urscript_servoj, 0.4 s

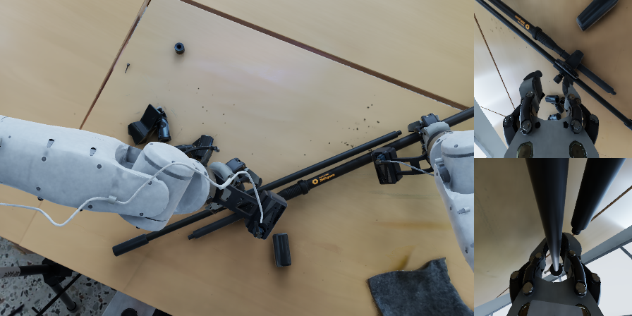R joints -9 -55 -7 -57 -119 -39 -8, 625 -272 28, 48 10 -87, 64 64 42, 23. L joints 8 -50 10 -116 49 -13 -48, 367 24 99, 30 -41 -86, -91 15 -39, 38. Camera 250 -12 876, 21 8 -98, 38 -93 0
servoj([-0.1537, -0.9521, -0.1228, -0.9896, -2.0734, -0.6820, -0.1480]) # right
rq_move(207) # right
servoj([0.1386, -0.8741, 0.1667, -2.0195, 0.8533, -0.2288, -0.8396]) # left
rq_move(175) # left

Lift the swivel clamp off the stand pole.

rq_move(255) # right
servoj([0.3215, -0.7789, 0.1700, -2.1465, 1.0463, 0.1176, -0.7341]) # left
rq_move(173) # left
